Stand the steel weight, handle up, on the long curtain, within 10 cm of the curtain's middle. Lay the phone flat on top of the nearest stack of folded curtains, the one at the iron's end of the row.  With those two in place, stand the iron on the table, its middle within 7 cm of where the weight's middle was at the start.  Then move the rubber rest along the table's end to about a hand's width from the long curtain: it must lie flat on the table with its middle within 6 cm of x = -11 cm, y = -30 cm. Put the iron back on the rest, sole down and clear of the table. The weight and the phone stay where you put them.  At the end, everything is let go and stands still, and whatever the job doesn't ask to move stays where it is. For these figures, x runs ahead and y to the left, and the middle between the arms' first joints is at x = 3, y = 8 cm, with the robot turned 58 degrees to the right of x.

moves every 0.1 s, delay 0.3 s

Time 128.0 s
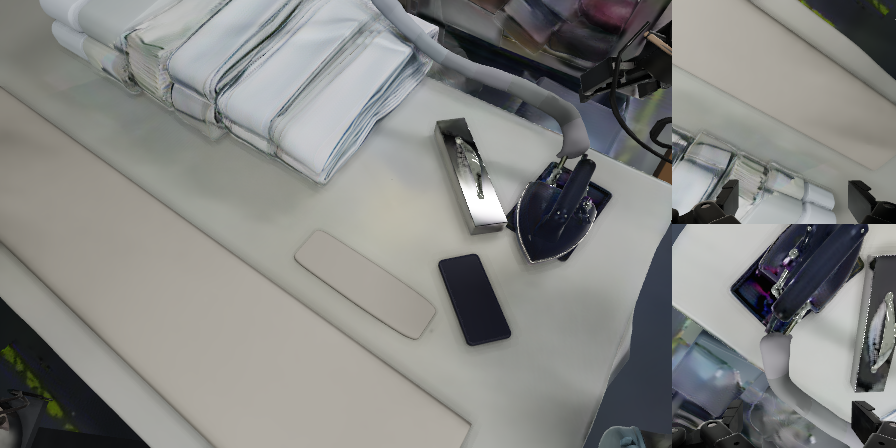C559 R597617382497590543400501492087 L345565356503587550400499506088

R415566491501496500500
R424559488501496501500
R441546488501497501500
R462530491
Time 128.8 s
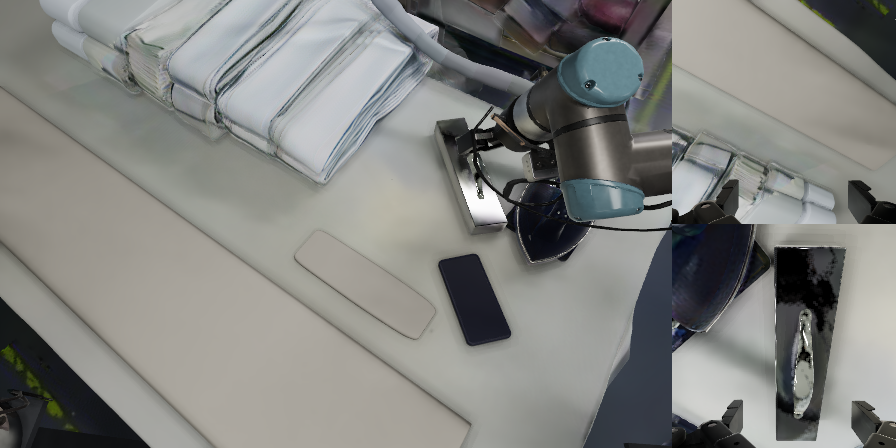C559 R561646381493589545401500485087 L345565356503587550400499506088

hold
hold
hold
hold
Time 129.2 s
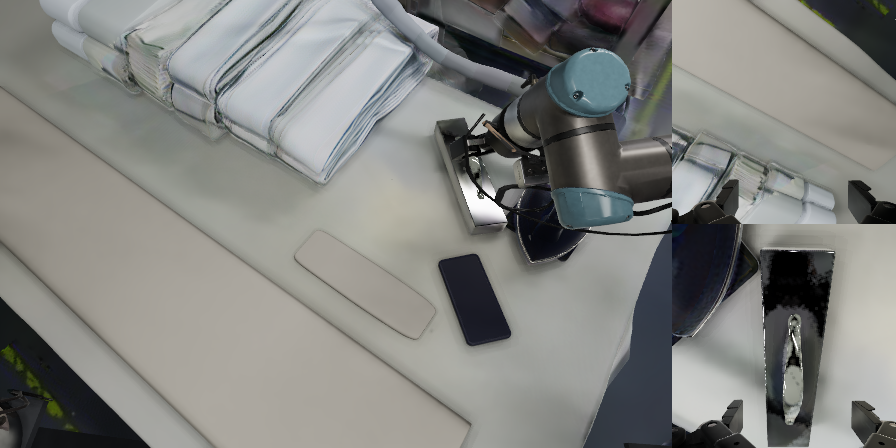C559 R558648380493589545401500485087 L345565356503587550400499506088

hold
R500503504500500500460
R500506507500501500460
R500510510500501500460
R499511513
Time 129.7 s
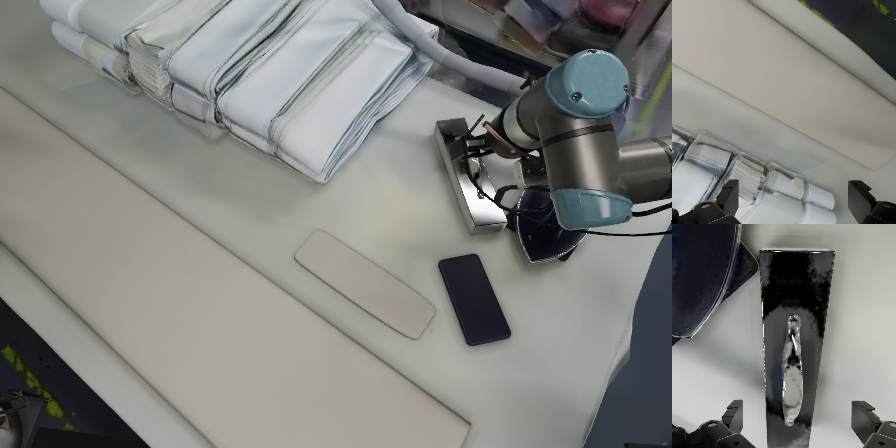C559 R558648380493589545401500485087 L345565356503587550400499506088

R499513514500501500466
R499514514500501500480
R499516512500501500494
R499517509
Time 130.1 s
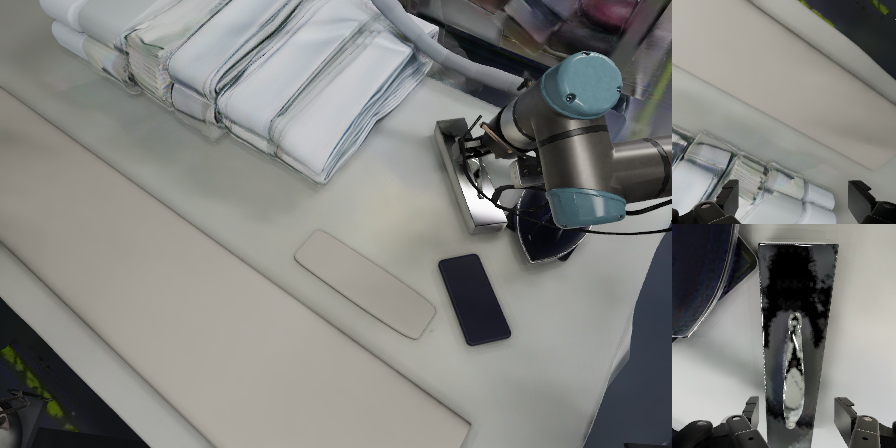C559 R558650382493589544401500485058 L345565356503587550400499506088

R500518506
R500519504
R500515502
R500512501
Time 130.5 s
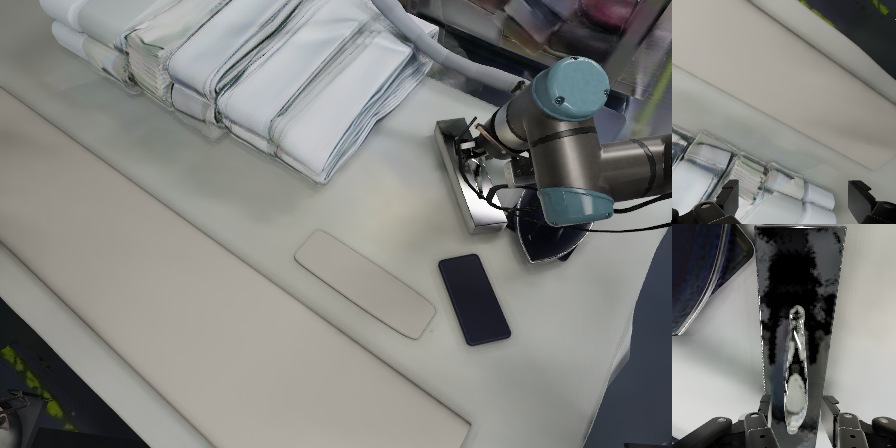C559 R558654384494589544401500486044 L345565356503587550400499506088

R500507500500500500460
R500504500500500500460
R500500500500500500460
R500498500
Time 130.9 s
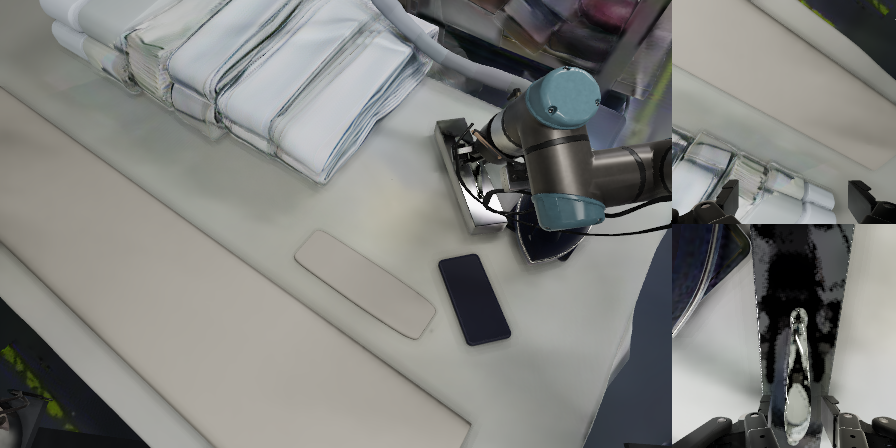C559 R558658385494589544401500486044 L345565356503587550400499506088

R499484499500500500464
R498471499500500500478
R487457489501497500483
R476445481502494500483
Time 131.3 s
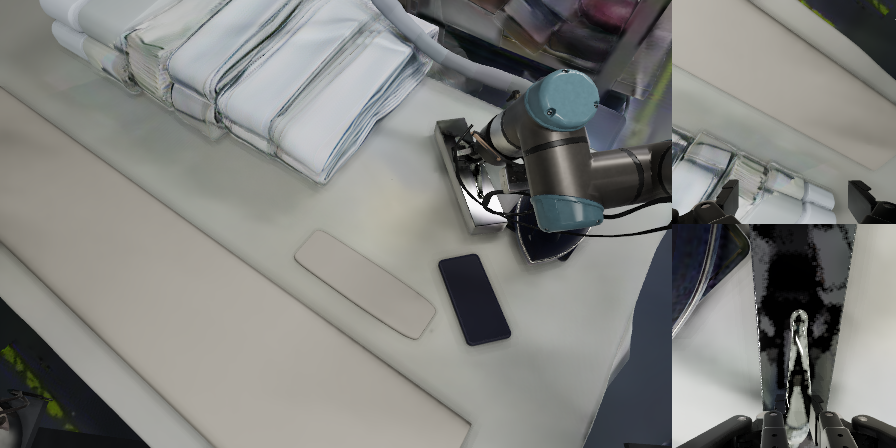C559 R558658385494589544401500486020 L345565356503587550400499506088

R463442470502491500483
R454443461501489500490
R448445454501487500490
R445447450501487500490
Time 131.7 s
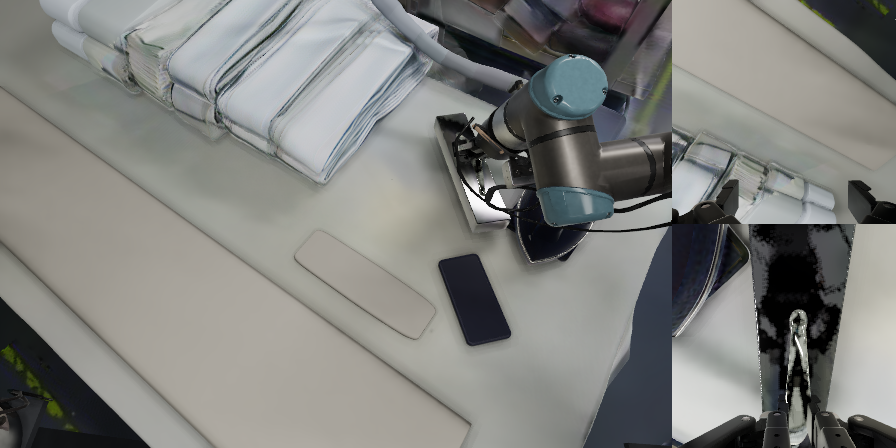C559 R556651382493590544401500484017 L345565356503587550400499506088

R458459462501489500490
R457460461501489500490
R456459460501489500490
R451455456501488500490
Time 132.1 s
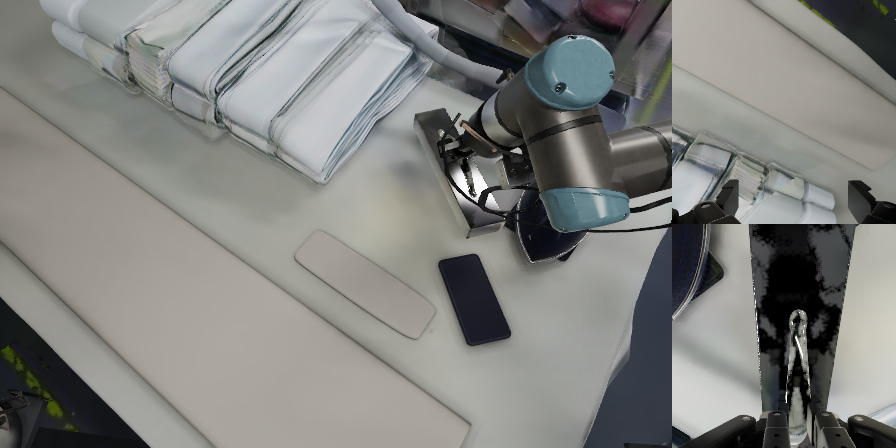C559 R543637371489590543404500474017 L345565356503587550400499506088

R447451453501487501490
R445449451501487501490
R444448450501487501490
R457459462501490501490
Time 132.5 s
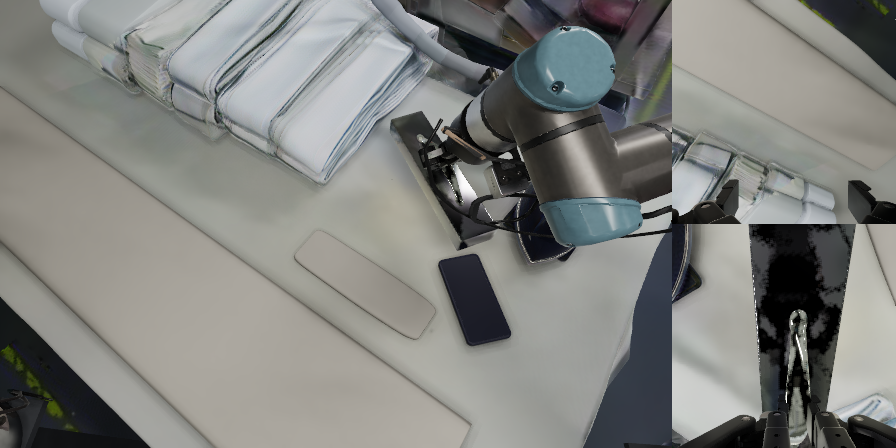C559 R534630362486590541406501466017 L345565356503587550400499506088

R457458461501490501490
R456457460502489501490
R454456459502489501490
R452455458502488501490
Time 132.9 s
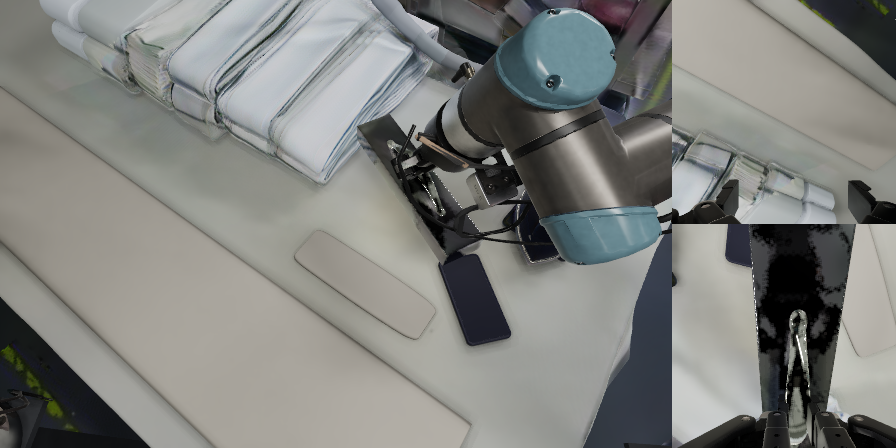C559 R520619349481590539410500456017 L345565356503587550400499506088

R463464468501491501490
R475473478501494500490
R485482488501497500490
R492488495
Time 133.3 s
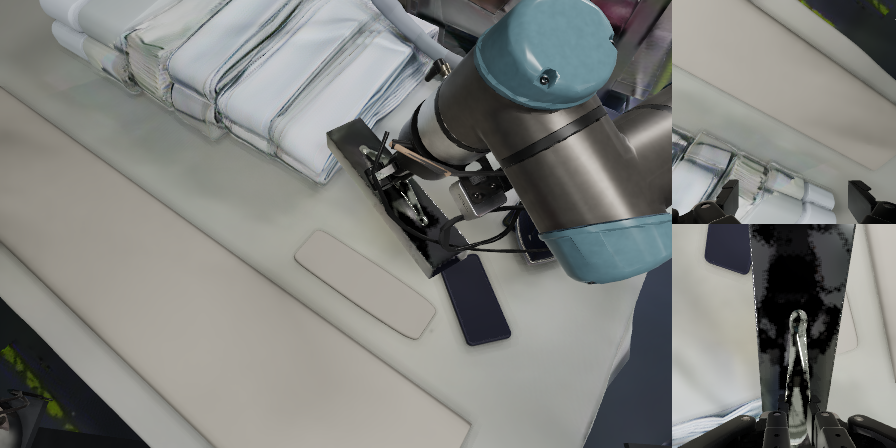C559 R511611340477590538414500448017 L345565356503587550400499506088

R496491498
R498493500
R499494501
R499495501
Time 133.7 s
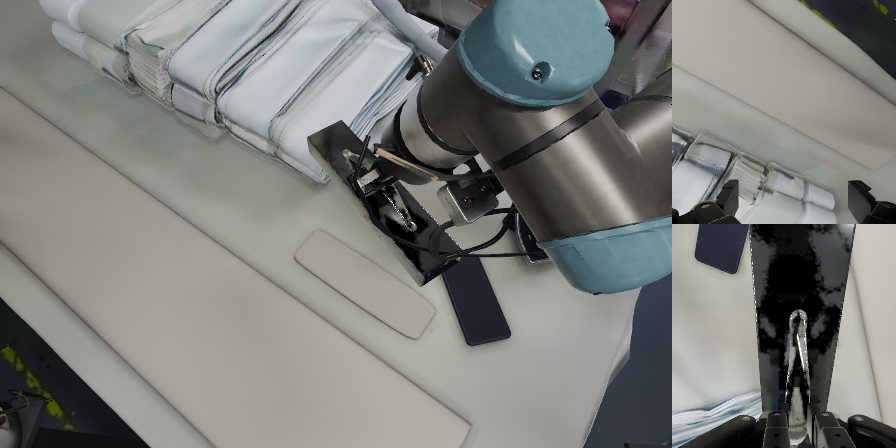C559 R506607336476590537416501445017 L345565356503587550400499506088

R500497501
hold
hold
hold
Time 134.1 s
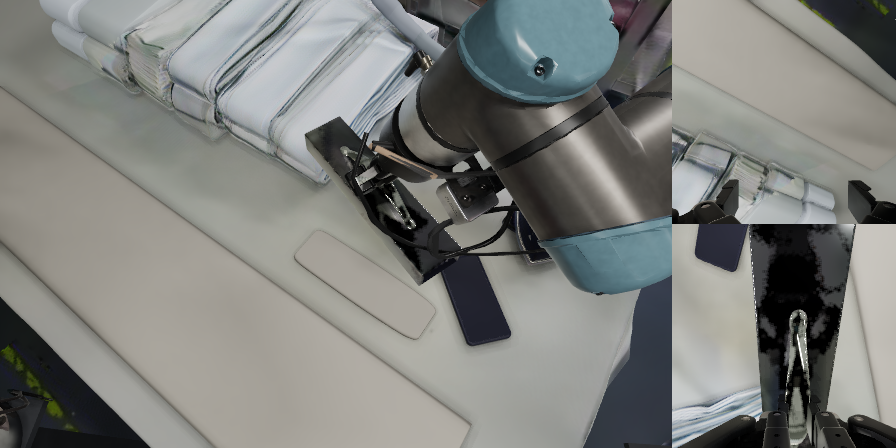C559 R506606336476589538416501445017 L345565356503587550400499506088

hold
R497501502
R486500507500498500490
R470498515500497500490
R449497523500495500490
R427497531500493500490
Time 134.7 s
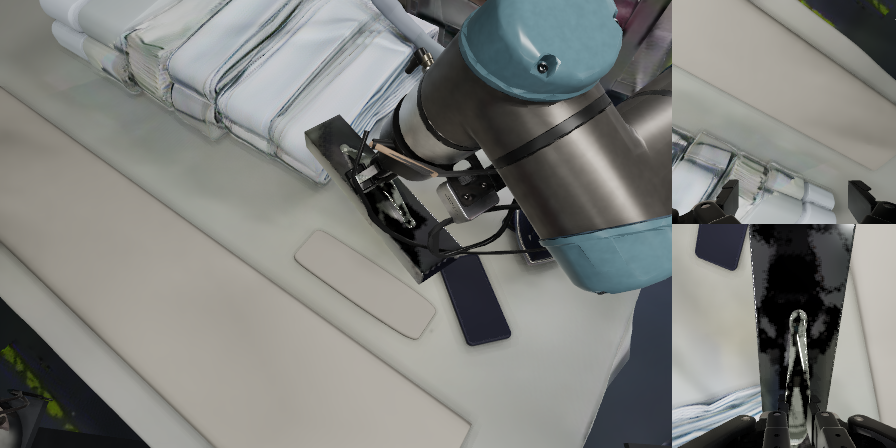C559 R506605336476589538416501445017 L345565356503587550400499506088

R406501536499491500490
R387508538499490500490
R370517537499489500490
R395517526500491500490
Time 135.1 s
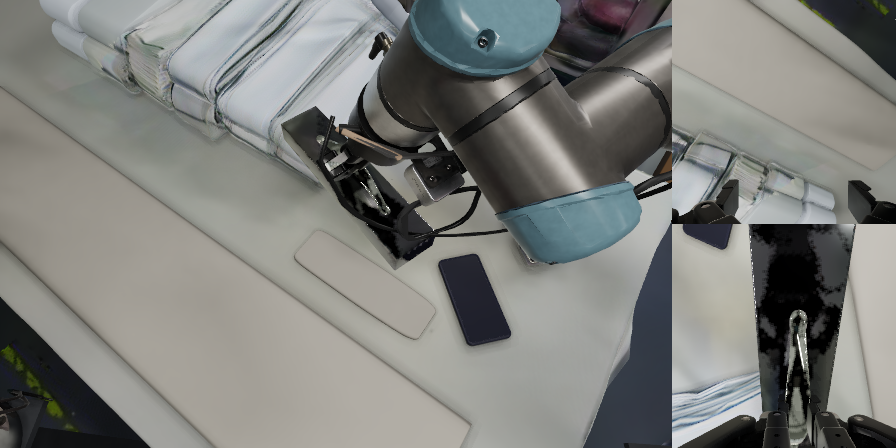C559 R493604343474589537419501441017 L345565356503587550400499506088

R386527521500491500490
R378537514500490500490
R402532509500492500490
R391543503500491500490
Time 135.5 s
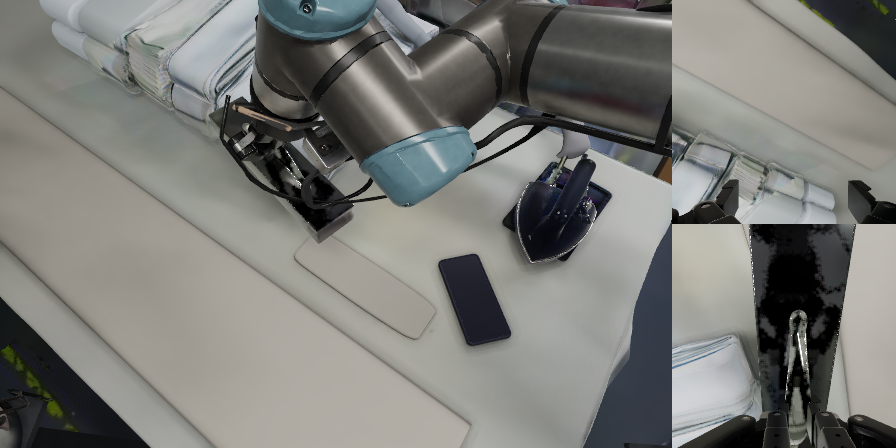C559 R468607351471589535423500436017 L345565356503587550400499506088

R385554495500490500490
R408545494500492500490
R400555486500491500490
R400562479500491500490
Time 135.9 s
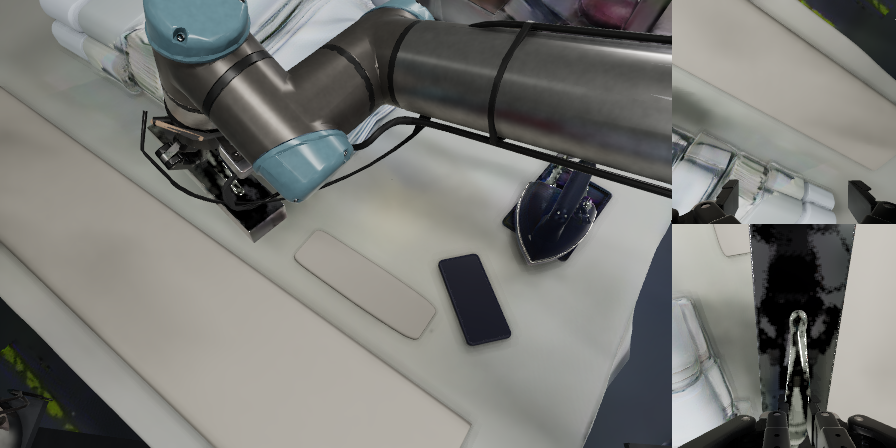C559 R439616354468589533429500430017 L345565356503587550400499506088

R397570471500490500490
R420557474499492499490
R427558471499493499490
R437554471500494499490
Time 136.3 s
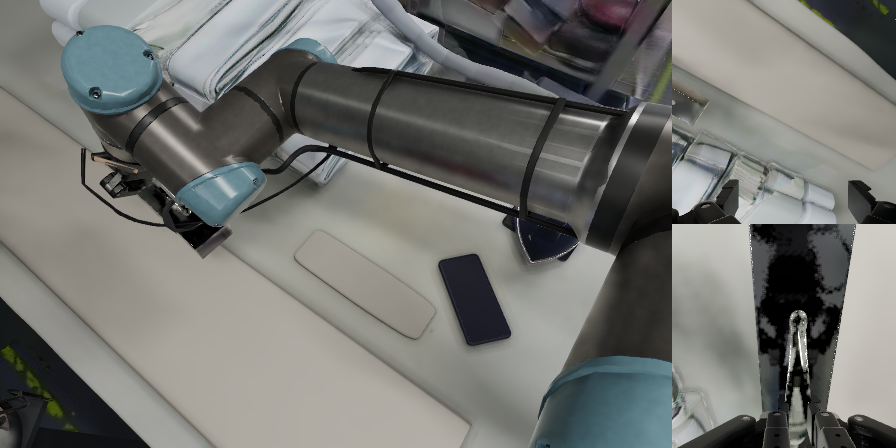C559 R417627351466589530434500425017 L345565356503587550400499506088

R445550472500494500490
R457541475500495500490
R472528482500497500490
R484517489
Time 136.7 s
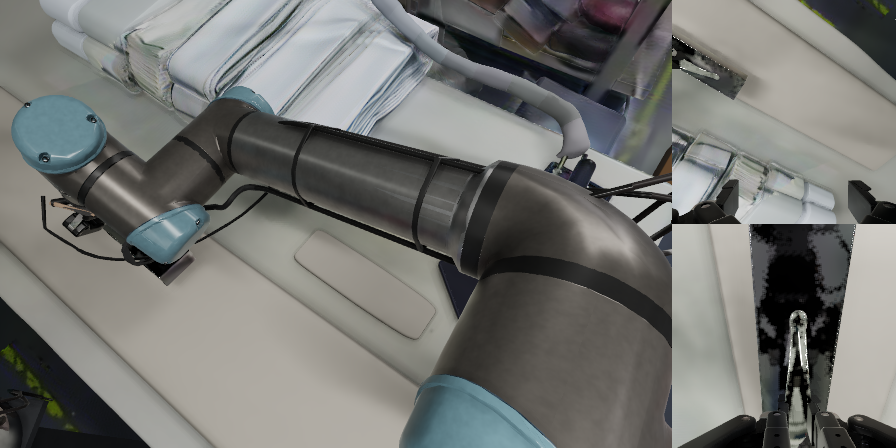C559 R399641345464589528439500421017 L345565356503587550400499506088

R492509493
R496505496
R498503498
R499502498
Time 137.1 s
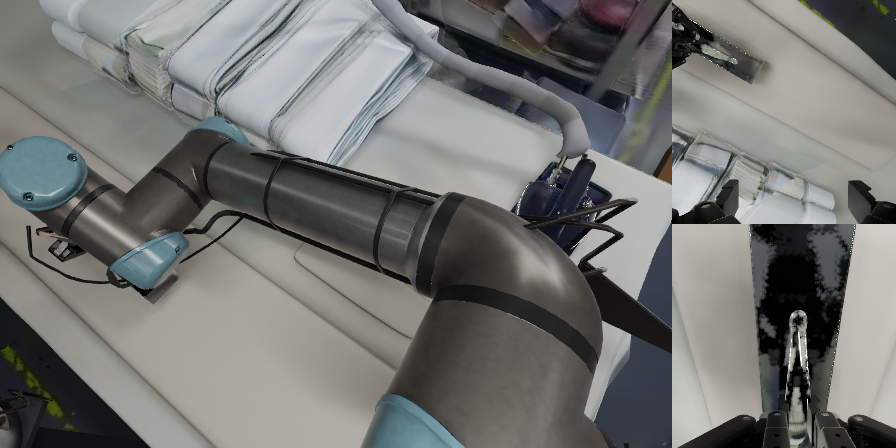C559 R390649340463589527441500419017 L345565356503587550400499506088

hold
hold
hold
hold
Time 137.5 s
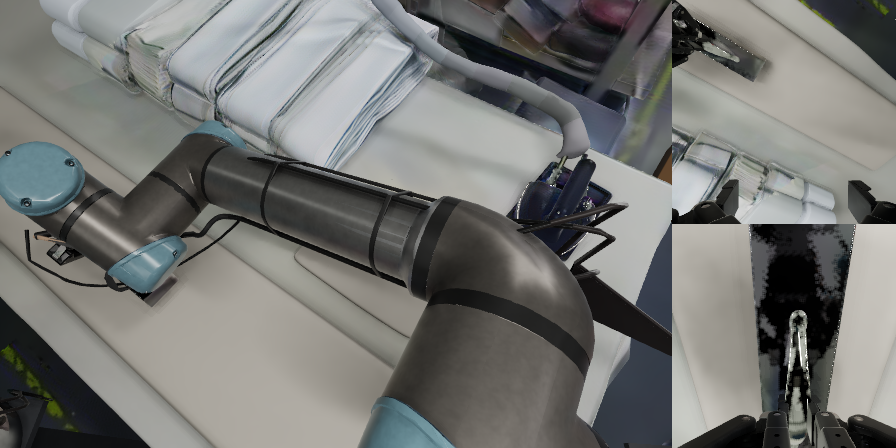C559 R390650339464589527441500419017 L345565356503587550400499506088

hold
R501505501
R501511501
R500516501
R500519501
R500517501500500500529
R500512501500500500529
R500507501500500500529
